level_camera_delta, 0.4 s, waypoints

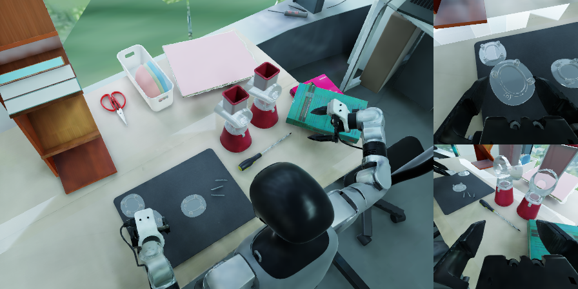R 291 865 614, -86 46 24, 22 -9 97, 84. L -197 971 344, -23 62 75, 96 0 29, 74. Camera 1017, 0 85 53, 100 0 0

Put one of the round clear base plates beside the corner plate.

R500500500 L482525485503500500459
